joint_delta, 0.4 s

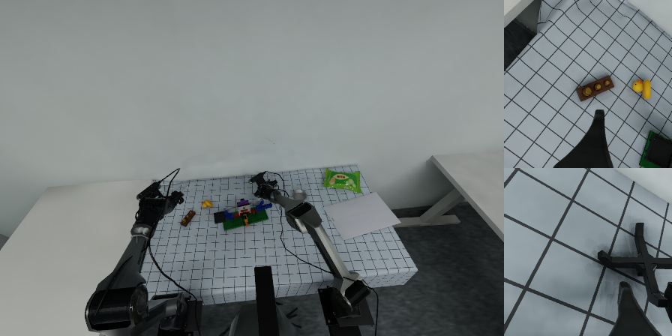R joints 30 153 -114 -49 29 39, 575 -75 33, 67 -7 -74, 32 -87 37, 27. L joints 3 74 -57 10 43 -43, 337 340 277, 57 14 -81, 55 -79 25, 68. Camera -113 7 984, 66 -1 -75, -5 -100 -3

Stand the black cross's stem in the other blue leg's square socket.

R494511488504500494484 L500500500500500500499
